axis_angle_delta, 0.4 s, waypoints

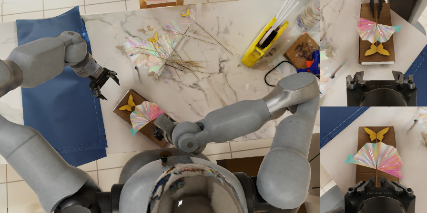R 236 44 37, 28 32 -91, 74 -68 -1, 15. L 377 197 70, -28 -31 -91, -74 68 0, 73. Camera 89 39 1271, 17 -2 -98, -9 -100 0

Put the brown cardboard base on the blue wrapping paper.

right position: -0.1 -0.2 0.3; rotation: -0.98 -0.16 -0.15 0.2; gripper: 1.6
left position: 0.0 0.0 0.0; rotation: 0.60 0.55 0.59 0.1; gripper: 7.3
